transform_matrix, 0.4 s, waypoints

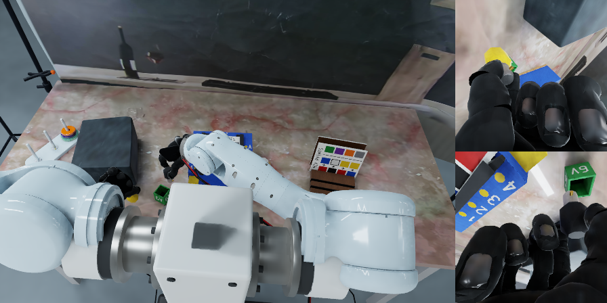R 361 163 128, -33 34 -88, -90 -39 18, 25, tips -29 -121 202, -5 -158 189, -7 -127 124, 12 -123 117, 18 -112 91. L 283 269 108, 20 -19 -96, 73 -63 27, 14, tips -2 133 207, 11 146 193, 4 121 123, 13 120 110, 28 119 94. Camera -191 -32 915, 64 2 -77, 7 -100 3
right matrix: 0.287 -0.901 -0.325 0.361 -0.855 -0.394 0.337 0.163 -0.432 0.181 -0.884 0.128; gripper: 0.025; thumb: -0.029 -0.121 0.202; index: -0.005 -0.158 0.189; middle: -0.007 -0.127 0.124; ring: 0.012 -0.123 0.117; little: 0.018 -0.112 0.091
left matrix: 0.655 0.729 0.199 0.283 0.755 -0.628 -0.188 0.269 -0.013 0.273 -0.962 0.108; gripper: 0.014; thumb: -0.002 0.133 0.207; index: 0.011 0.146 0.193; middle: 0.004 0.121 0.123; ring: 0.013 0.120 0.110; little: 0.028 0.119 0.094

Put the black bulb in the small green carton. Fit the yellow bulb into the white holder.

right matrix: 0.328 -0.903 -0.276 0.344 -0.832 -0.415 0.369 0.190 -0.448 0.108 -0.887 0.102; gripper: 0.000; thumb: -0.030 -0.122 0.202; index: -0.006 -0.159 0.189
left matrix: 0.656 0.729 0.198 0.283 0.755 -0.629 -0.188 0.269 -0.012 0.272 -0.962 0.108; gripper: 0.000
